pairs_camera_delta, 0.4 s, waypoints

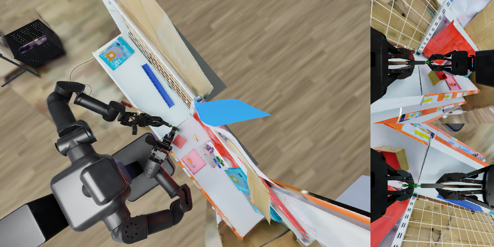R -71 38 1109, 30 -55 78, 29 -73 -63, 16. L -160 -7 1117, 93 11 35, -32 71 62, 16. Camera 1194, 0 -12 -99

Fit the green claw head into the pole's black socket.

R: position x=-10 y=-5 z=+0 rotation rx=+0.1 ry=-0.1 rz=-0.4 grip=-16 | L: position x=+0 y=+0 z=-1 grip=-16
